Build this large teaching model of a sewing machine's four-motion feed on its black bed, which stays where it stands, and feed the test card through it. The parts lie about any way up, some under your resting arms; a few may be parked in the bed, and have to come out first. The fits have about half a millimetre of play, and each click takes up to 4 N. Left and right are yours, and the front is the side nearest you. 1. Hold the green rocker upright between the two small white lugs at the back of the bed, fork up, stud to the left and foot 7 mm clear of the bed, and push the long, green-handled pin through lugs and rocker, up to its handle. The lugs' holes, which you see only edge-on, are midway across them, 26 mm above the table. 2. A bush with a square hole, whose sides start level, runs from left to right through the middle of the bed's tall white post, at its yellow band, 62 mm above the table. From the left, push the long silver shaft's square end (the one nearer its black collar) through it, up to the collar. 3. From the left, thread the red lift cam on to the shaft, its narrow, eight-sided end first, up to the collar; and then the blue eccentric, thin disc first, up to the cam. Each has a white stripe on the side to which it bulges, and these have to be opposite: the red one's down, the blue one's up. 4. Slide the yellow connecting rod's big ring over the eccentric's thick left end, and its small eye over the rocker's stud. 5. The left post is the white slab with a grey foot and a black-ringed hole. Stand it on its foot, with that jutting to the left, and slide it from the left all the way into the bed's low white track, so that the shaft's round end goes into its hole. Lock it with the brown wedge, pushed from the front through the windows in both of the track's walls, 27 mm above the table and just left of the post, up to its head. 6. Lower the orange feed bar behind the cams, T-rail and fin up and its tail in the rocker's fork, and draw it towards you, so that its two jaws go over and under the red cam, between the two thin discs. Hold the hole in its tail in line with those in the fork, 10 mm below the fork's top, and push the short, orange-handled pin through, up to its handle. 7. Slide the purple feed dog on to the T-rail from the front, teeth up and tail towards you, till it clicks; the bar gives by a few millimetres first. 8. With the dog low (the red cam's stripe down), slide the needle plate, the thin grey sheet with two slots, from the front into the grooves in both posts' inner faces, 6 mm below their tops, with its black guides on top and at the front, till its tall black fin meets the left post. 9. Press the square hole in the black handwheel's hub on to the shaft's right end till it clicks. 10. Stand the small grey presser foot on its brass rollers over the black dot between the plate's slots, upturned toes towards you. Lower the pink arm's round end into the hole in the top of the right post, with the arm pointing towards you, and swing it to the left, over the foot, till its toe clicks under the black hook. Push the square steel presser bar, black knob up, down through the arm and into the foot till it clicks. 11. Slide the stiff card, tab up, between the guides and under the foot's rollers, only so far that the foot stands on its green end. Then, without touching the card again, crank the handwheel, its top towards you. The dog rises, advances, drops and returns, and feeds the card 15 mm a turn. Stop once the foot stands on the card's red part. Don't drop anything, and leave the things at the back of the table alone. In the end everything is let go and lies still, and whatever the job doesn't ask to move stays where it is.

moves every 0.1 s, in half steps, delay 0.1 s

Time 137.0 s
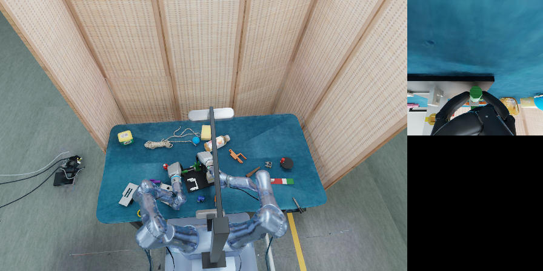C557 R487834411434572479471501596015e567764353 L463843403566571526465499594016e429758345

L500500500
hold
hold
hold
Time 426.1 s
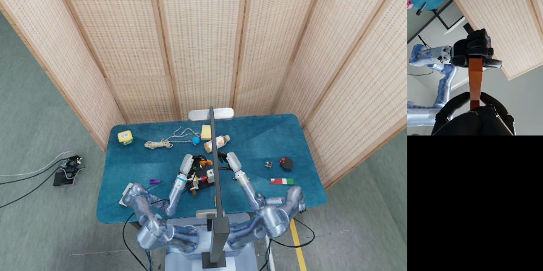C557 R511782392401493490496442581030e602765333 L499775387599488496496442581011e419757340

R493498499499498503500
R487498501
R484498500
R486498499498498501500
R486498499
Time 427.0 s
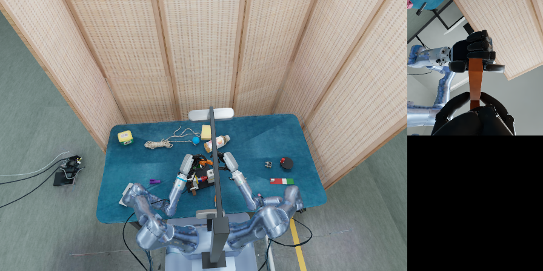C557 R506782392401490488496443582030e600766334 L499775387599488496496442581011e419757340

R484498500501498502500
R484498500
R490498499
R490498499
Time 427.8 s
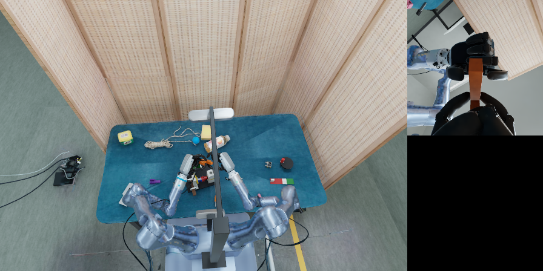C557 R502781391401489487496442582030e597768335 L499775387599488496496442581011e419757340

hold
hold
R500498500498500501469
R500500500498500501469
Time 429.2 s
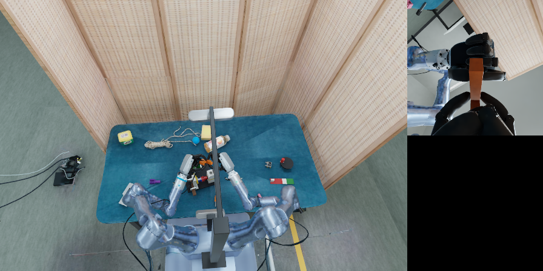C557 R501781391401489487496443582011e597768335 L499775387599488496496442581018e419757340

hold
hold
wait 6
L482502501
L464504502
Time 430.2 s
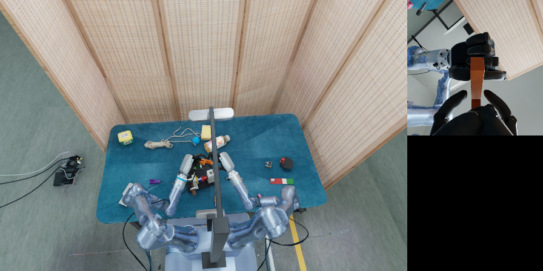C557 R502781392401489487496443582011e597768335 L499775387599488496496442581025e419757340

L446506502
L447506500
L454506500
L469508490
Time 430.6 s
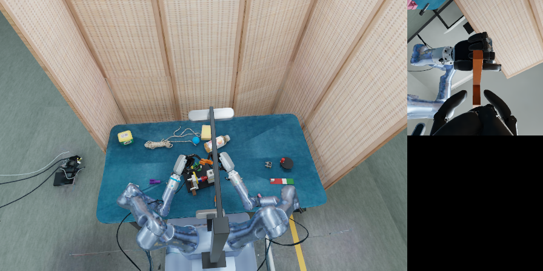C557 R502781392401489487496443582011e597768335 L490776387599488496496442582025e414755338

L477508483
L481508483
L484504488
L487504489
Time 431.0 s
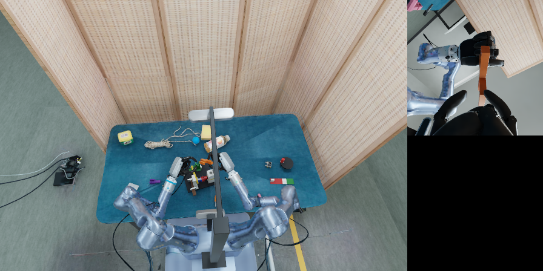C557 R501781391401489487496443582011e597768335 L485778385599488496496442582025e412755336

L490504490
L490504490
L490504490
L491504491
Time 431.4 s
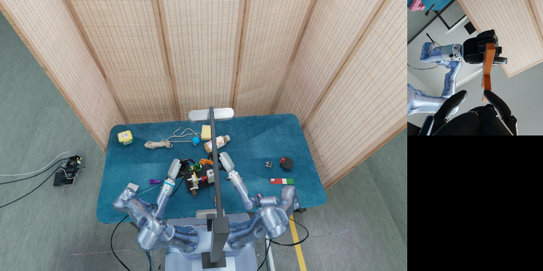C557 R501781391401489487496443582011e597768335 L483779382599488496496442582025e410756334

L494502497
hold
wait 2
R513506499510496490494 L509516495507510512507
R527512499522492478494 L519534489511518524507
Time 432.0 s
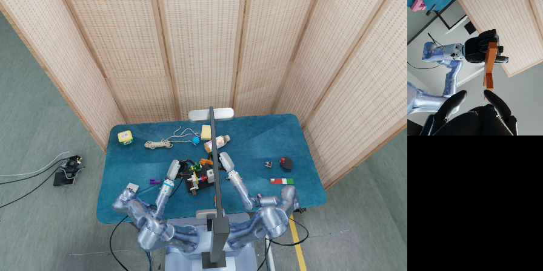C557 R502781391401490486495442581011e598767335 L482780381599490495498441581026e410756334

R535514501527490474494 L527544487512522530505
R531514499527488474494 L527546487512524530500
R532514500526490472494 L526546490515524531500
R532514500526490472494 L525546488514522529500
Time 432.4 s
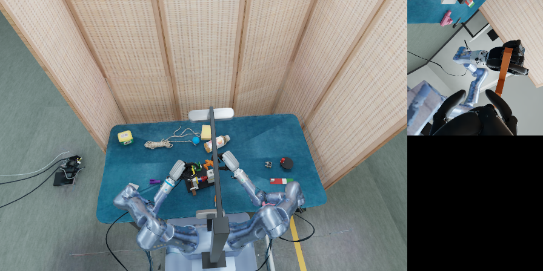C557 R508784391403510479478431569011e601761338 L487788379597510480522436574029e412754337

R532514500527490474494 L527544487514522529500
R532514500527490474494 L529546486512524530500
R532512500527490474494 L527546487512524530500
R533512502527490474494 L525546488515522531500
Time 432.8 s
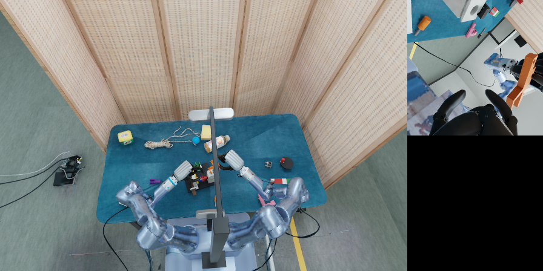C557 R515787391408533477460426553011e604754340 L492797377589532467546437563029e416751341

R532514500526488472494 L525544488515522531500
R532514500526488472494 L525544488512522530500
R532512500527490474494 L524544489512522530500
R534514499525490475494 L525546488514524529500
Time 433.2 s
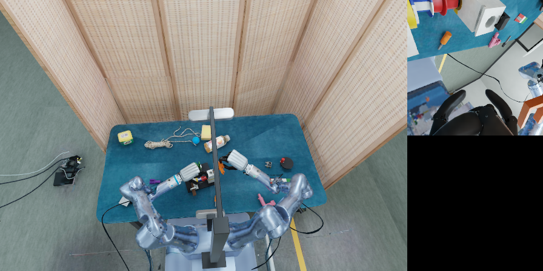C557 R521790391419554478442427536011e606748342 L497806374574553458567444548029e421748346

R534514499525490475494 L525546488514524529500
R533512502527490474494 L527546487513522532500
R532512500527488474494 L527546487513522532500
R533514502526490472494 L525544488514524529500
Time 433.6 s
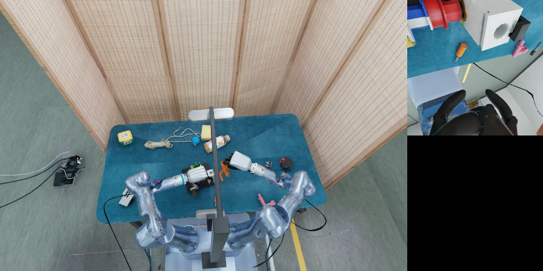C557 R529793391433573485425435515011e607742343 L503816372551573454586458529029e429743351

R532514500526490472494 L524544486514524529500
R532514500524490473494 L526546485512522530500
R535512501525490475494 L528546484512522530500
R535512501525490475494 L526546485512524530500
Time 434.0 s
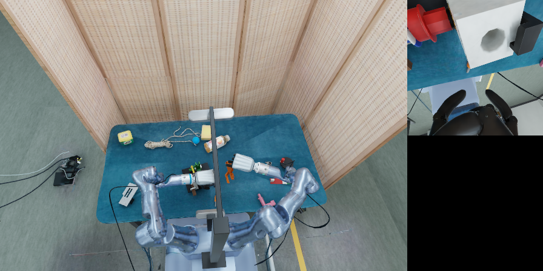C557 R535795391449586495414449499011e608736344 L508825370527585455596475511029e438738355

R532514500526490472494 L525546484512524530500
R532514500526490472494 L526546485514524529500
R530512501521490477494 L522550481511518524500
R526510502517492481494 L514552481507512517500
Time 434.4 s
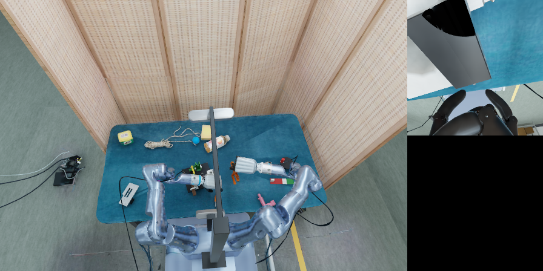C557 R541798391466594508407467484011e608730344 L513834367503592461600494494029e448736357

R520508503515494485494 L508548482504508511500
R513506502510496490494 L508532489504506507500
R517508502513496486494 L504514495
R522508502515494482494 L502504499
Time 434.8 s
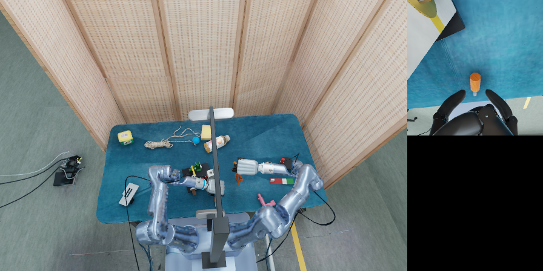C557 R544799391473595515405476479011e609727344 L514840364497593463600500490029e452739357

R523508501514494483494
R513504502509498491494
R510506501507498492494
R513506502509498491494
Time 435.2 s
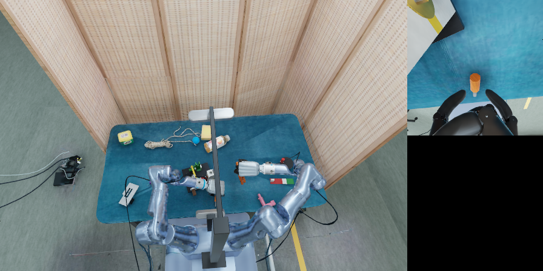C557 R548801391482596523404488473011e609724343 L514840364497593463599500490029e453739357

R514506501510496490494
R514506501510496490494
R514506501509496488494
R510504501505498493494
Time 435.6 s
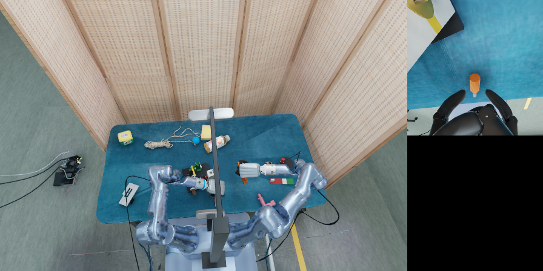C557 R550802390487595528405496470011e609722343 L514841364496593463599500490029e453739356

R504500503
hold
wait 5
L499506498
L500510496
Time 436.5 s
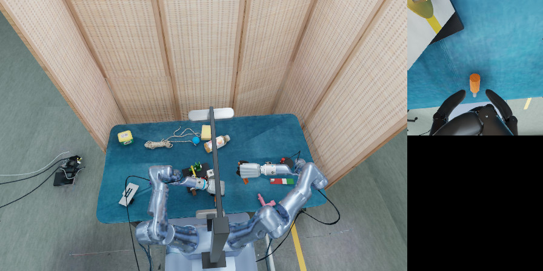C557 R551802391489595530405498470011e609721343 L514841364496593463599500490029e453739356

L499514494
L498514497
L499512498
L498510497
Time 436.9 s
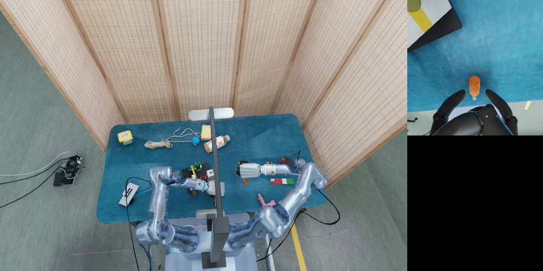C557 R551802391489595530405498470011e609721343 L514843363496593463599500490029e453741356

L499512494
L498514497
L498514497
L497514495
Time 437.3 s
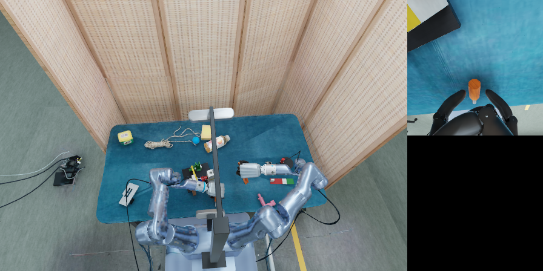C557 R551802391489595530405498470011e609721343 L514846362496593463599500490029e453744355

L499514494
L500510496
L499504498
hold
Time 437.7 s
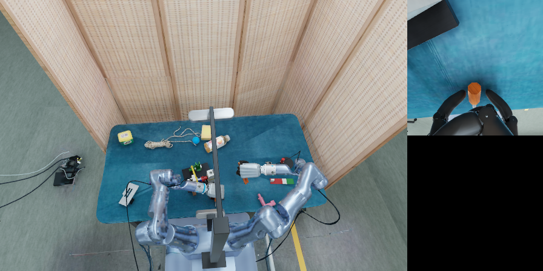C557 R551802391489595530405498470011e609721343 L514848361496593463599500490029e453746355

hold
hold
L500500500500500500468
L500500500500500500468
L500500500500500500489
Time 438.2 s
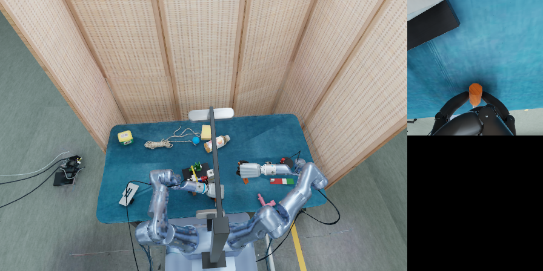C557 R551802391489595530405498470011e609720343 L513848361496593463599500490015e452745355

L500500500500500500489
L500500500500500500489
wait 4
R467472511 L500476500
R433446523 L501454502
R420452529 L498440508502496499490
R429478525 L490440508502494499490
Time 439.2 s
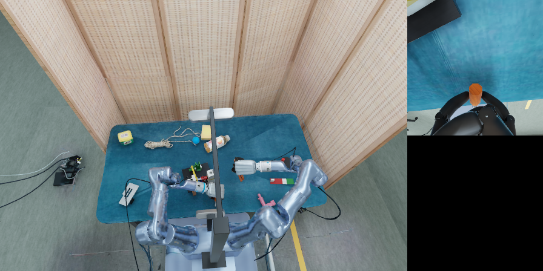C557 R542795393489595529405498470011e606716345 L513842361496593463599500490015e452740356

R432490522 L485440506501494497490
R457492513 L492464507
R456498511 L476478506503488496490
R442502516 L456482506503480494490
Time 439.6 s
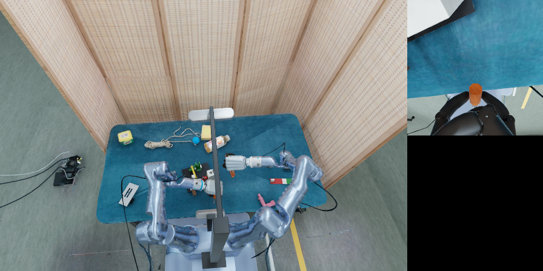C557 R531793398490595530405499470011e601714349 L510833361499594465600499494015e446731357

R424498519 L443480509502474492490
R454498512 L467486507503484494490
R456502511 L466486505501484493490
R443504518 L454482507504478491490
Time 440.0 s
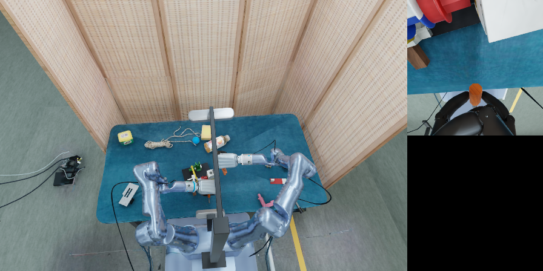C557 R520793401489595530405499470011e596715353 L502830362508594467600494507015e436731356

R425502521 L441480510504474491490
R454502512 L463488504502484495490
R456506511 L464488506503484494490
R443510518 L454482507504478491490
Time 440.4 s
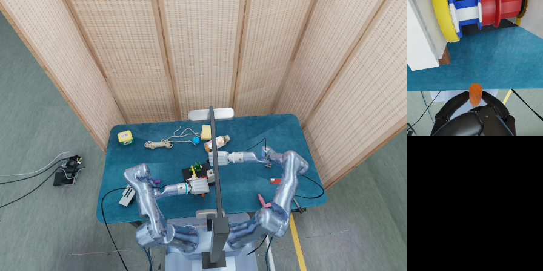C557 R509794404489595530405499470011e591716357 L493828363516594471598489518015e427731353

R426508518 L441480510504474491490
R455504509 L464488506503484496490
R457516510 L463488504502484495490
R448528517 L452482508504480491490
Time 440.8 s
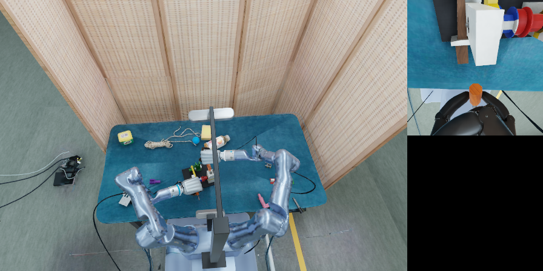C557 R499795408489595530405498470011e584720360 L485825364524594476594484531015e419733349

R434532514 L439482509507476492490
R447542511 L438478507507474492490
R459554509 L432476506506470490490
R473548501 L444480506506476490490
